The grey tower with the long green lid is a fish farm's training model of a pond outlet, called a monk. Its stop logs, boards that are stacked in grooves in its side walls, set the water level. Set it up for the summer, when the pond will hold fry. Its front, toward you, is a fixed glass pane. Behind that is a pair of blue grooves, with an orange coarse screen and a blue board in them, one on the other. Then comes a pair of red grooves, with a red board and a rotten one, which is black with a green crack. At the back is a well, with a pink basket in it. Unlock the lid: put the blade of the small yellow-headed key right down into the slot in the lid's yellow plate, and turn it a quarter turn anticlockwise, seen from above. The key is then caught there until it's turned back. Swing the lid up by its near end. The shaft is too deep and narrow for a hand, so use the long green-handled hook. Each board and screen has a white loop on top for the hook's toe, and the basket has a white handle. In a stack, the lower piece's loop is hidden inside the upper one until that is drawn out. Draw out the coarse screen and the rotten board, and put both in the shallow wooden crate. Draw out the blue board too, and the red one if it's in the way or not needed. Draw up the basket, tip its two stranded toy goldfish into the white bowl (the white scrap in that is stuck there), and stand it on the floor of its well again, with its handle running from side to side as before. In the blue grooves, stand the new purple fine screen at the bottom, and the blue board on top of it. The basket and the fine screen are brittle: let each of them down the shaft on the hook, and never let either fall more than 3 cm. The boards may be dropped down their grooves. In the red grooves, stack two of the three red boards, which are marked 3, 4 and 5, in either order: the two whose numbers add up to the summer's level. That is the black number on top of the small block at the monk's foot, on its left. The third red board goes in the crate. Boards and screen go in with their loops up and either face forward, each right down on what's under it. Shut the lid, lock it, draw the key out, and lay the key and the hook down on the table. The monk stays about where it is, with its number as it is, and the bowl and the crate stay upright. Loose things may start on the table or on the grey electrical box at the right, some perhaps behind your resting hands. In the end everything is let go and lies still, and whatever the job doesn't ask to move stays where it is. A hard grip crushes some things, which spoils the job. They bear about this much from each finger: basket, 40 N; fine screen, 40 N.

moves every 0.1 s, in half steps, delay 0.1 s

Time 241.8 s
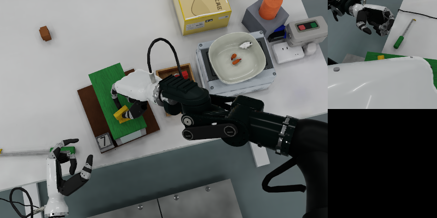C573 R473733320440565452448514584011e566676288 L448740302572472563434500575044e425719187

R503504497498536500493
R501504496498536500493
R499504494500538500493
R499502494500538500493
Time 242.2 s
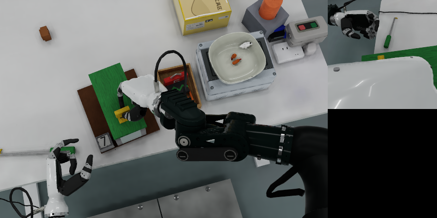C573 R473733320429564471474514595011e565678288 L448740302572472563434500575044e425719187

R499502494500520500493e463426527
R500496500501502494493
R500498500500496498493
R500500498500490498493
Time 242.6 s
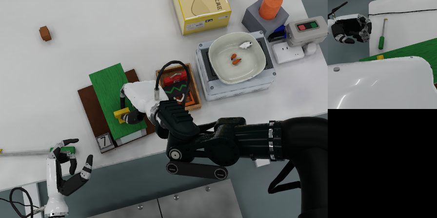C573 R473733319426564480486515598011e561671290 L448740302572472563434500575044e425719187

R500500498500492500493
Re497486503
Re495488503
hold
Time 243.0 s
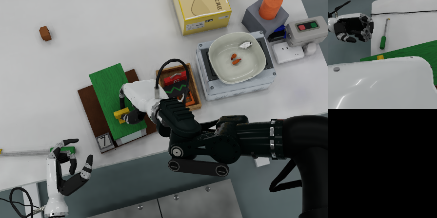C573 R473733319426564477482515597011e561669291 L448740302572472563434500575044e425719187

Re487472505
Re472446508
Re460436506
Re463448502
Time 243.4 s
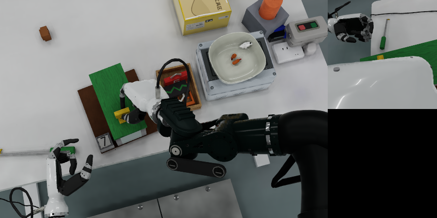C573 R473733319426563477482515597011e558663291 L448740302572472563434500575044e425719187

hold
hold
hold
hold
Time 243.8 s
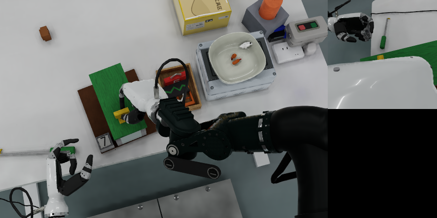C573 R473733319427564477482514597011e554658292 L448740302572472563434500575044e425719187

hold
hold
hold
hold
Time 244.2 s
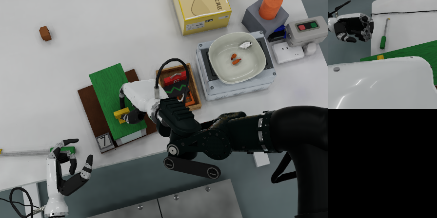C573 R473733319427564477482515597011e554657292 L448740302572472563434500575044e425719187

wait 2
R502502498
R506502499
R504496499
R504492499
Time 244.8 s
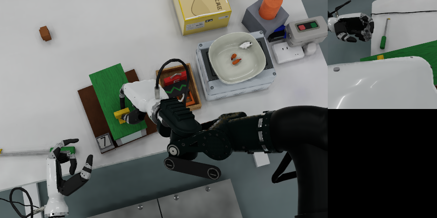C573 R473733319427564477482514597011e554657292 L448740302572472563434500575044e425719187

R502490500
R502492502
R502490502
R502488502
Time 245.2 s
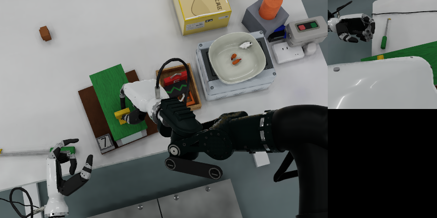C573 R474732319427564476481515597011e554656292 L448740302572472563434500575044e425719187

R502486502
R502488502e496482499
R502494502e494486499
R499496504
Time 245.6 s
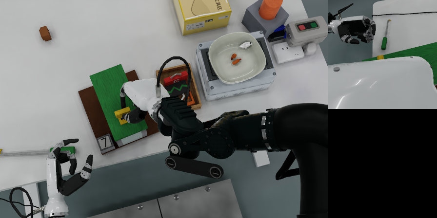C573 R474730319427564476482515597011e555654292 L448740302572472563434500575044e425719187

R499496504
R499496504
R499496504
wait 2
R508470502
R516442501
R542452505503502497493
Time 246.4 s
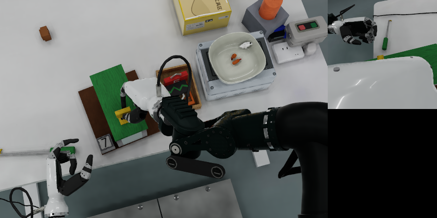C573 R475727318427564476481515597011e556651292 L448740302572472563434500575044e425719187

R564480506505502495493
R577494503505502495493
R549494502e528476494
R548496504502502498493e526478493
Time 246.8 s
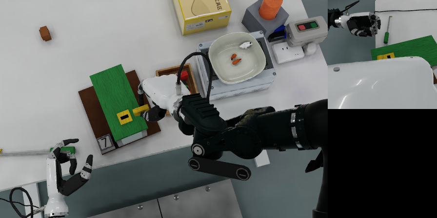C573 R486723318429567478482514597011e564644291 L448740302572472563434500575044e425719187

R559494501505500497493
R575496502
R546496504
R548498504502504498493
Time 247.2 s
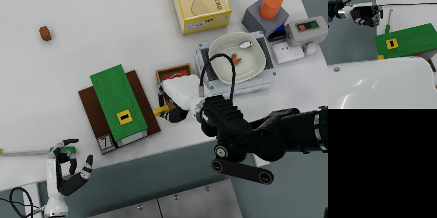C573 R497722318430569479482512598011e572641289 L448740302572472563434500575044e425719187

R562498499505500495493
R578498501505502495493
R547494502
R548498504502502498493
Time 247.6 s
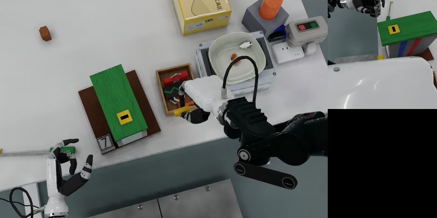C573 R509723318432571481483510598011e580638286 L448740302572472563434500575044e425719187

R561502503503500495493e552502479
R577504505503504495493e561502472
R553504503
R550508505501504494493
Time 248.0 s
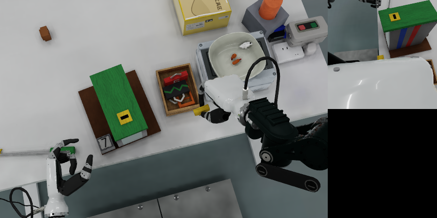C573 R520723318434573483483508598011e588638282 L448740302572472563434500575043e425719187

R560512505504502491493
R574512508504502491493
R546504506e535508479
R546508512503504495493e531512482
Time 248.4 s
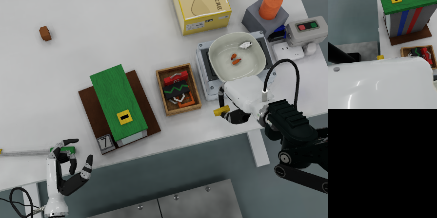C573 R531725319438577484484507598011e594637279 L448740302572472563434500575043e425719187

R564522514505504489493
R574526516505504487493
R545514510502504492493
R545518512502504490493
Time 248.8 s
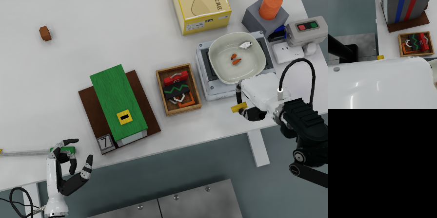C573 R542728322443582488485505599011e598638276 L448740302572472563434500575043e425719187

R555528518503502484493
R567534521504504482493
R540520513502502490493e513516495
R538524514503502488493e509518498
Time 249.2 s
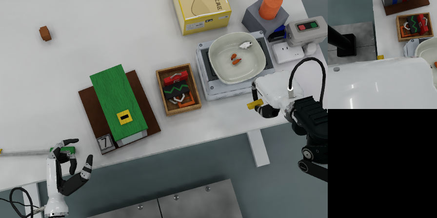C573 R552732325451587491487503599011e599640276 L448740302572472563434500575043e425719187

R555536520504506482493
R563544522504506480493
R534528514503502488493
R534530514501502486493
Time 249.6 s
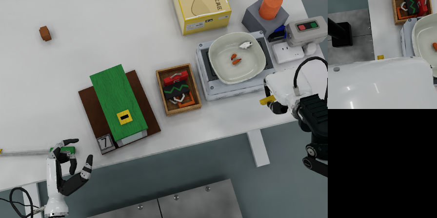C573 R561738329460592495490501599011e599643277 L448740302572472563434500575043e425719187

R544538522504502482493
R554546526505502479493
R534532514501502486493
R532530513501502488493
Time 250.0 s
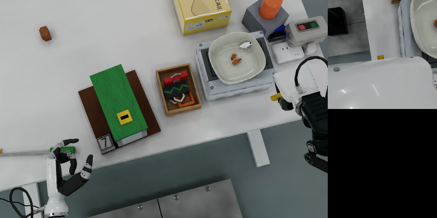C573 R569745334471596498491500600011e596647280 L448740302572472563434500575043e425719187

R544538522504502482493e492534508
R554546526503502478493e489542512
R535534510501502488493
R532532511501502488493
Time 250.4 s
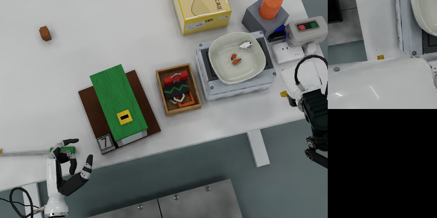C573 R578751339482598500493498600011e594653282 L448740302572472563434500575043e425719187

R544538522504502482493
R552546526505504479493
R530534511501502486493
R530534511501502486493
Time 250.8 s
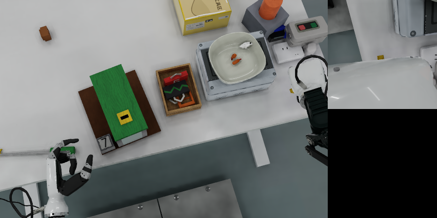C573 R586757343493600504494496600011e591660284 L448740302572472563434500575043e425719187

R545538520502502482493
R547542519502502482493
R530534511501502488493
R520534504500502492493
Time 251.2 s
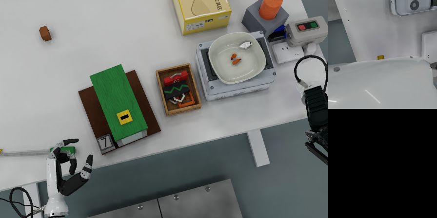C573 R594763348504600506495494600011e587668284 L448740302572472563434500575043e425719187

R513534505501500494493
R512534503501500494493
R510530500
R506524499499500496493
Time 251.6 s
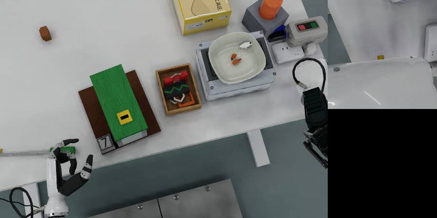C573 R597769350509599507495493600011e585675284 L448740302572472563434500575043e425719187

R507516497
R501514496
R501514496
R498514498
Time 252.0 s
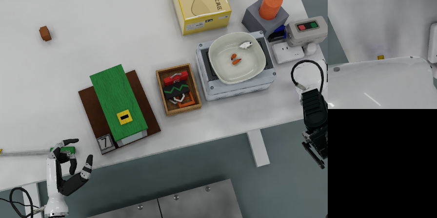C573 R598771350511599507495493600011e584679283 L448740302572472563434500575043e425719187

R500514498
R500514498
R501514496
R499510496500500500530
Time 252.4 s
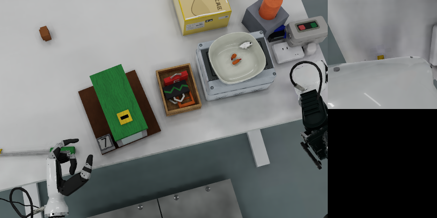C573 R598774350511599507495493600011e583681282 L448740302572472563434500575043e425719187

R501504496500500500530
R500502498500502500519
R500502498500502500505
hold
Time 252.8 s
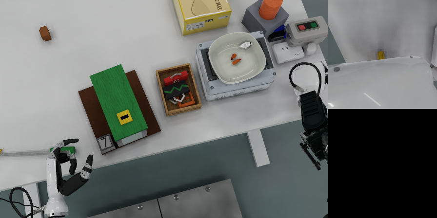C573 R598774350511599507496493600031e583681282 L448740302572472563434500575043e425719187

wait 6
R500476500
R498454498
R503434507
R502430509
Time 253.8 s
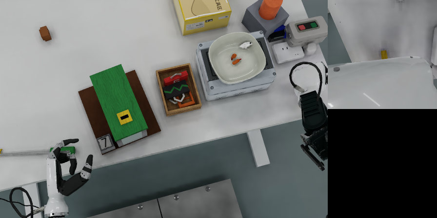C573 R597770348510599506496494600031e584676283 L448740302572472563434500575043e425719187

R503432507
R503432505
R503456505
R503480507
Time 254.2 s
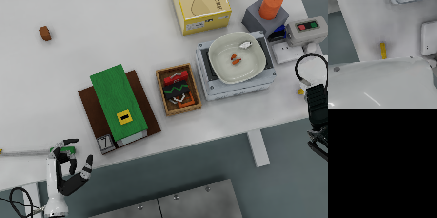C573 R597757349510599507496493600031e588664285 L448740302572472563434500575043e425719187

R503496503
R504498501
R504498501
R504498501
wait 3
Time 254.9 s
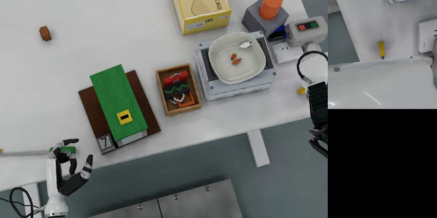C573 R597757349510599507496493600031e588663285 L448740302572472563434500575043e425719187

hold
hold
hold
hold
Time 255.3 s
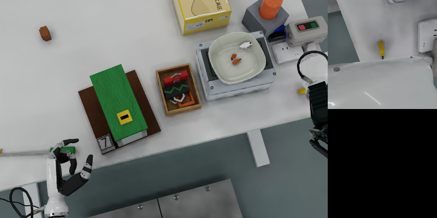C573 R598757349511599507496493600031e588663285 L448740302572472563434500575043e425719187

hold
hold
hold
hold
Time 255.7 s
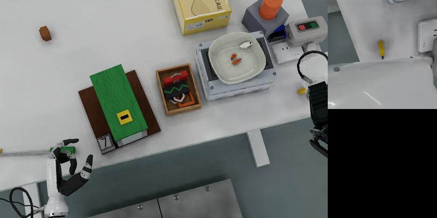C573 R598757349511599507496493600031e588663285 L448740302572472563434500575043e425719187

hold
hold
hold
hold
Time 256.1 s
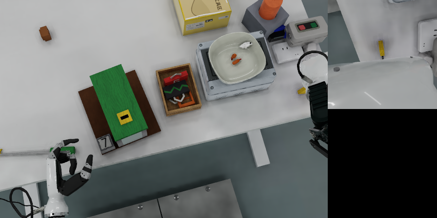C573 R598757349511599507496493600031e588663285 L448740302572472563434500575043e425719187

done
